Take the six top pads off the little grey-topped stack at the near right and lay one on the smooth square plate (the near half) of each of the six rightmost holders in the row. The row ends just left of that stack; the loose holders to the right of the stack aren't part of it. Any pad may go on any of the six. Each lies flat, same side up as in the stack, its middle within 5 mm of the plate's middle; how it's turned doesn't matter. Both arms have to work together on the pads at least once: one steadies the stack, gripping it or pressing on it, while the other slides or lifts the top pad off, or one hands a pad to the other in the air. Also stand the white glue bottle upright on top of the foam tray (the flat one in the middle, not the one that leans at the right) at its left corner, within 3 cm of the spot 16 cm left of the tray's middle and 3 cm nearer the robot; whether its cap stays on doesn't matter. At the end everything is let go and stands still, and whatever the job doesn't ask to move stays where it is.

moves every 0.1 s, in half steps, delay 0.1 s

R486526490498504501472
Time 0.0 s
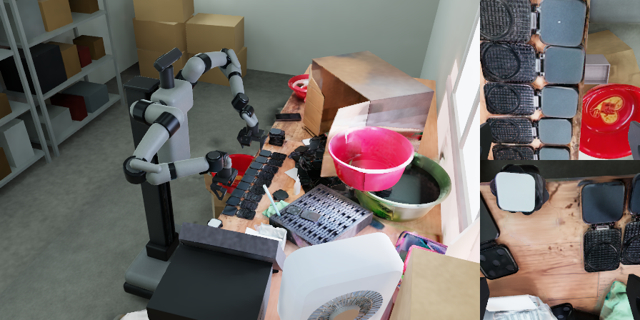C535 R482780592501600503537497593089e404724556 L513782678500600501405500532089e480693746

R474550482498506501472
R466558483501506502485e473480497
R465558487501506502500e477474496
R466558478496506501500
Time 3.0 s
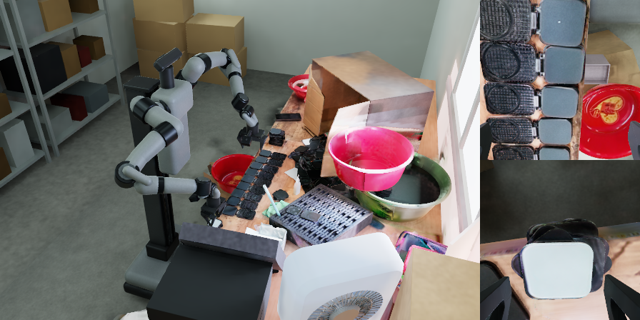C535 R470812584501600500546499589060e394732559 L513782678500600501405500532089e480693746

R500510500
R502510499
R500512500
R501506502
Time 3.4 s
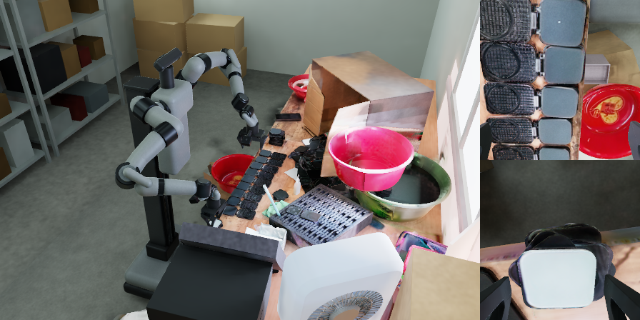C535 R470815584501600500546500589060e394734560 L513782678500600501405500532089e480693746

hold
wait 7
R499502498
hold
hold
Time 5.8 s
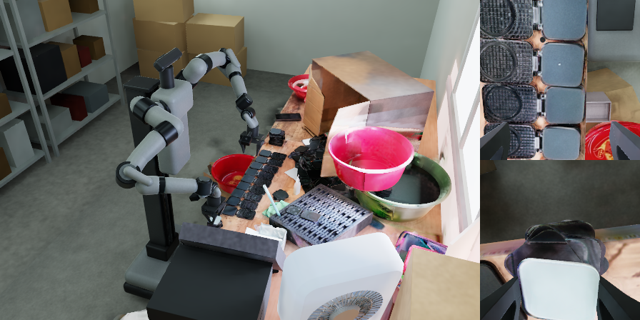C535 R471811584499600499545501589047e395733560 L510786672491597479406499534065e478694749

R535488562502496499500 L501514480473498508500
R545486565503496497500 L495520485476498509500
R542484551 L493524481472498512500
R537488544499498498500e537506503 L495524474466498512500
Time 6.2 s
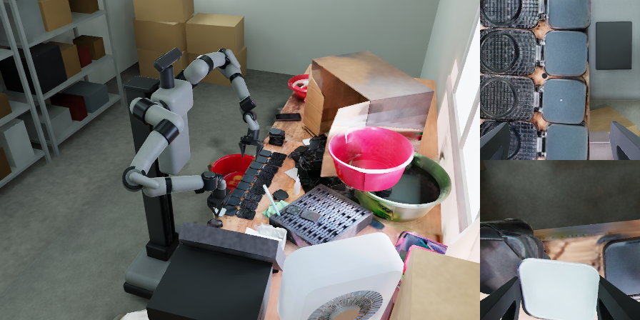C535 R476809596498600501542500591047e400740563 L509789667485590459406500534065e477695750

R533490543e542496499 L492528473462498514500
R536486536499498496500 L488528472463500516500
R540484534 L492528471463500516500
R532490542499498498500 L490524465462500514500
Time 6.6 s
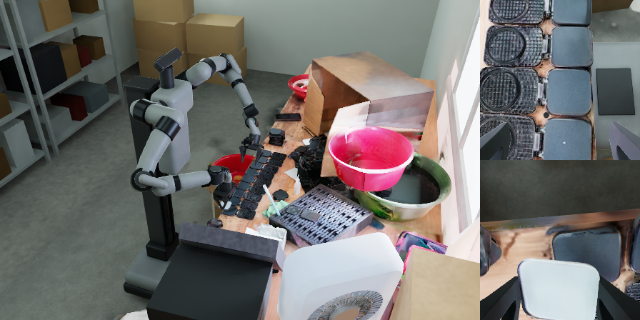C535 R482807605499600501540500591047e407741564 L508793662477575438406500534065e477703750

R532492546499496498500e546494503 L488526466463500516500
R534490541e551484499 L488526466461500516500
R539484537499498496500 L486526469461500516500
R542484538 L484526468463500516500
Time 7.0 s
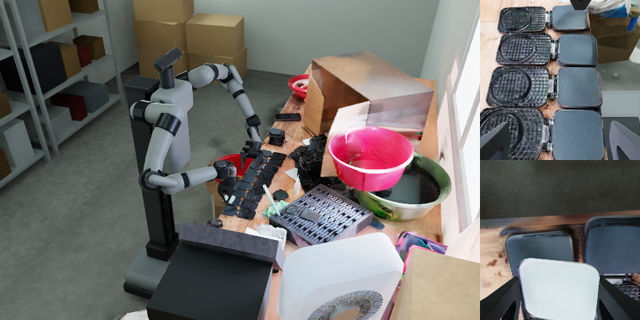C535 R486806614498600500538501592047e415742566 L507798655472553420406501534065e479715748

R530492547499496498500e546496511 L482524462465500515500
R530492547e550486507 L482520457467500514500
R537486538 L485512465480502509500
R537486531501500496500 L489504476493500505500
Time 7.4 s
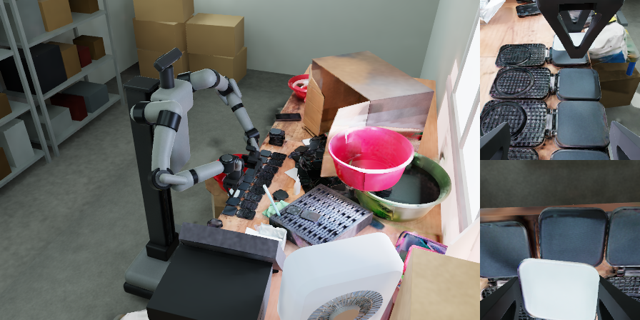C535 R492805623498600500536501593047e423743568 L505802649468531410406500534065e478730745

R521494529e536482504 L497498486
R515496522500498500500e535470498 L498498490
R520490514 L501498491
R520490514 L501496491
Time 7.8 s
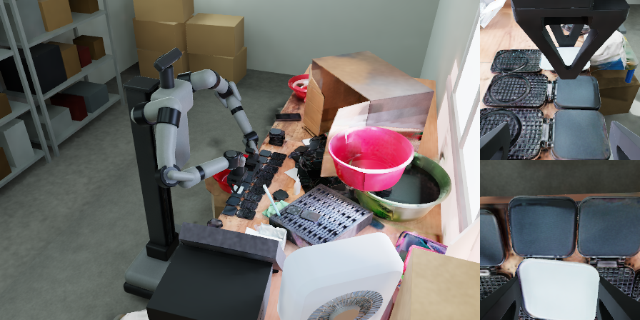C535 R495804628498600499534502594047e430740569 L504803647467529410406499534065e478732743

R510496516e523474498 L501498491
R507498512e526464495 L501498491
R513492506 L499498492
R515492505 L500498494
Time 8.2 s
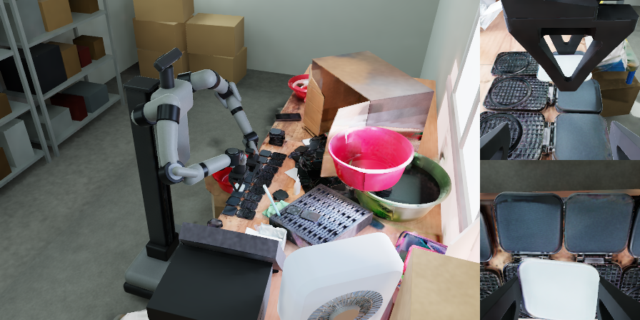C535 R497804630499600499534502594047e434737569 L504802646468528410406499533065e478733743

R507496514502500499500 L499498492
R506498511e521472499 L500498494
R505498507e518470496 L498498494
R509494501 L499498496
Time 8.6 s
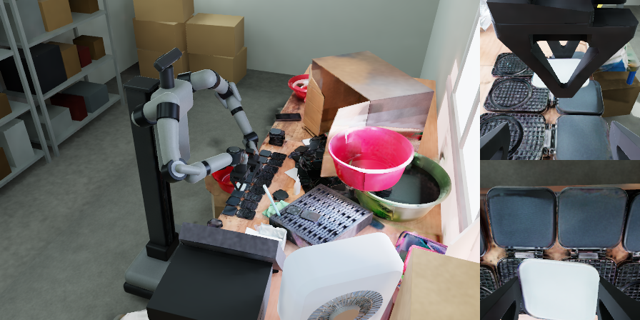C535 R498804631499600499534502594047e436735570 L504802645468528410406499533065e478733743

R509494501
R505496502
R506496504
R503498503
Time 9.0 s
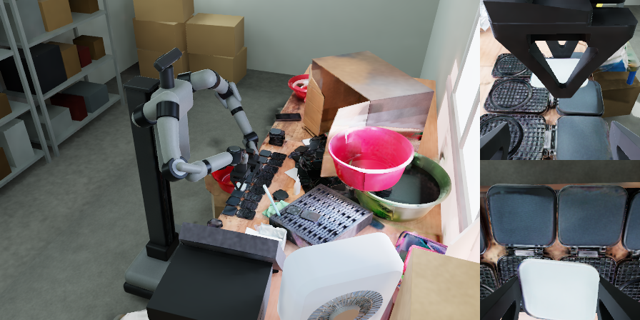C535 R498804631499600498534502594047e437733569 L504802645468528410406499533065e478733743

hold
hold
hold
L494500479
L488498462
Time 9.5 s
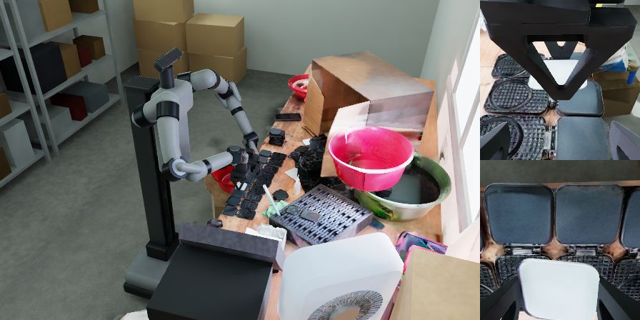C535 R498803632499600499534501594047e437733569 L503802645468528410406499533065e478733743

L486494456
L490496467
L496500484
L495500487
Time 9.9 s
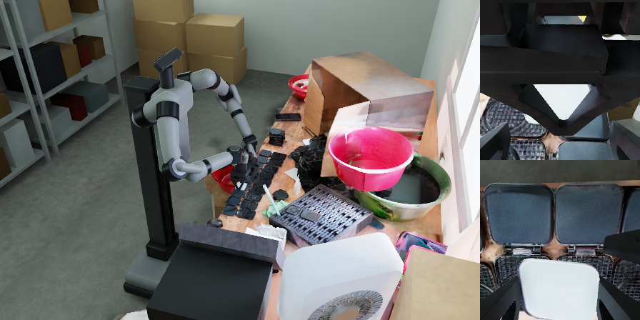C535 R498803632499600499534501594047e437733569 L501802637468529410406499533065e479735741

L495500485
L494498483
L495498487
L498500490
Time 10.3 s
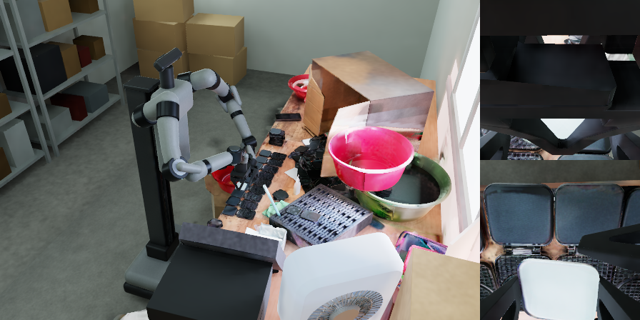C535 R498803632499600499534501594047e437733569 L500802634468528410406499533065e479736740

L497500491
L496500489
L497500491
L498500494
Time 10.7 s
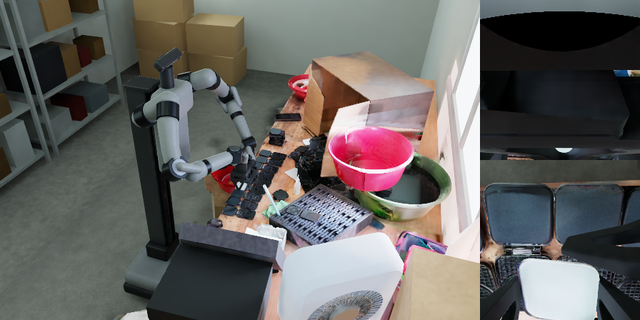C535 R498803632499600499534501594047e437733569 L499802632468529410406499533065e479737739

hold
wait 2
L500500500502502499494
L500500500502502499494
L500498500500500500489
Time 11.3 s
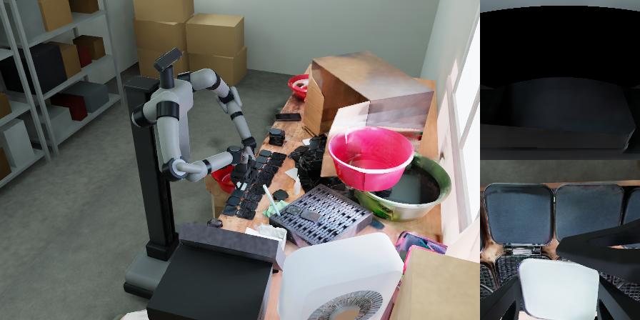C535 R498803632499600499534501594047e437733569 L499802632468529410406499534061e480737739

L500498500500500500489
L498500501500500500489
L498502501500500500492
L500500500500500500494
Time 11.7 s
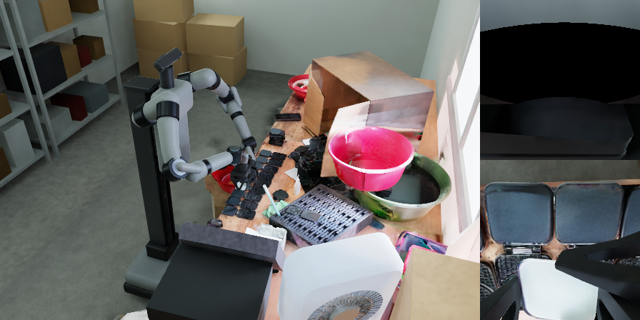C535 R498803631499600499535501594047e437733569 L499802632467529410406500534047e480737739

L501500502500500500495
hold
hold
L500500500500500500506
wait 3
R500500500500498500515
R500500500500498500515
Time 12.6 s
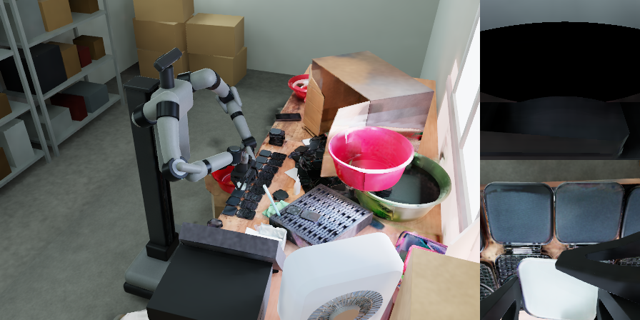C535 R499803631499600499535501594047e437733569 L499802632467529410406500534046e480737739

R500500500500500500509
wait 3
R499492498 L500508500
R499484496502498499500 L501516502
R482490475500488500500 L508516529502500499500
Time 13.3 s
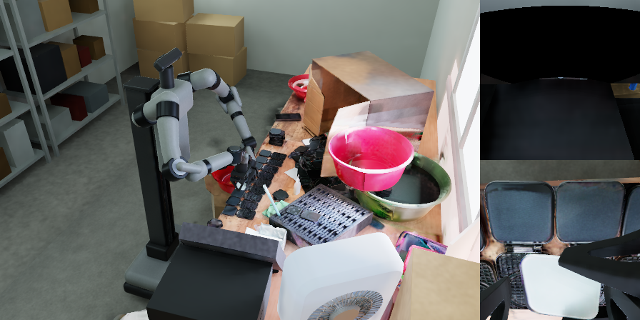C535 R499803631499600499535501594060e437733569 L499802632467529410406500534046e480737739

R473500448500480500500e483452472 L516514560506500498500
R468510431498478501500e476450470 L525512580509500497500
R478506446496484501500 L521512563508498499500
R477508449496484499500 L519508559506498498500
